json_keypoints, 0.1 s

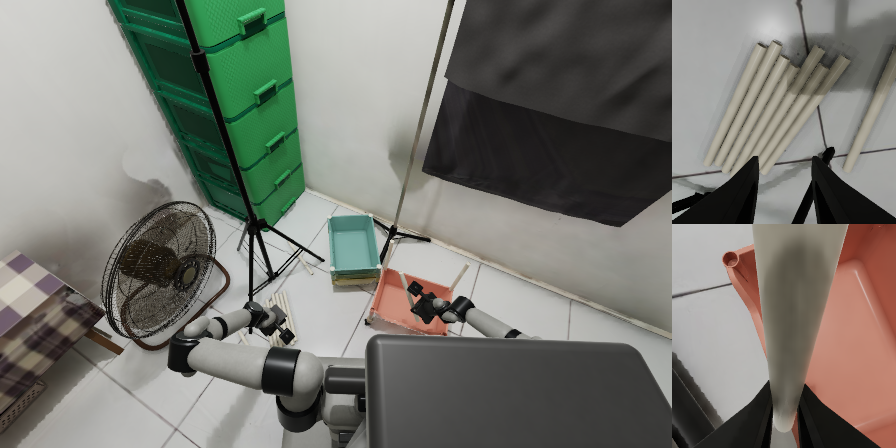R 353 -216 247, 28 42 -86, 77 -63 -6, 15. L 289 314 183, 7 -2 -100, -76 65 -7, 33. Camera -116 65 1346, 62 2 -78, 4 -100 0
{"right": {"points": [319.5, -266.0, 350.0, 339.9, -204.6, 247.5, 366.6, -226.5, 245.5]}, "left": {"points": [280.4, 316.1, 302.5, 268.8, 330.8, 181.0, 309.0, 296.4, 184.6]}}

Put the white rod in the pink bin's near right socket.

{"right": {"points": [324.2, -278.7, 359.1, 351.1, -227.9, 253.4, 366.2, -241.1, 252.7]}, "left": {"points": [260.5, 331.2, 289.8, 259.1, 357.7, 169.7, 298.4, 320.9, 173.2]}}
